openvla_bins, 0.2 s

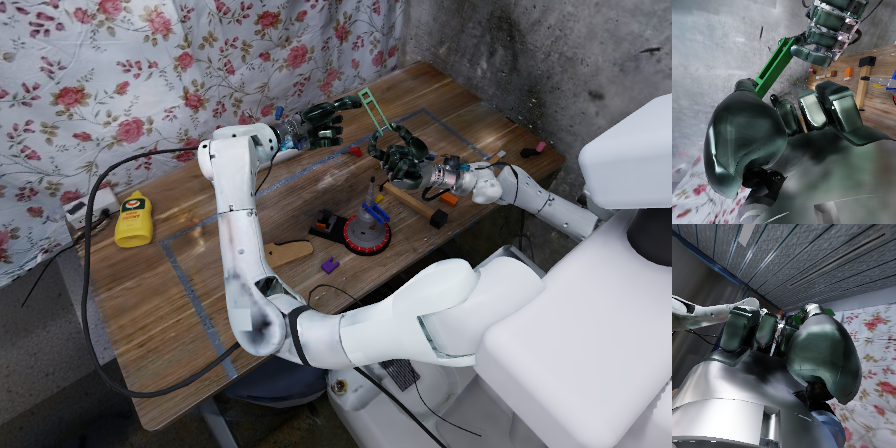R 104 -199 865, -48 -71 -51, 86 -48 -15, 21, tips 43 -140 242, 43 -172 242, 37 -138 147, 59 -137 142, 72 -143 123. L 45 -255 864, 97 -23 -11, 10 -6 99, 33, tips -34 149 231, -32 193 230, -9 153 138, 12 156 132, 27 165 118. Camera 1002, 0 -59 -81

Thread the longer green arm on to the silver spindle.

128 127 127 128 128 128 0 128 128 128 128 128 128 128 128 128 128 128 128 128 128 128 112 132 130 128 128 128 97 128 128 128 128 128 128 128 128 128 128 128 128 128 128 128
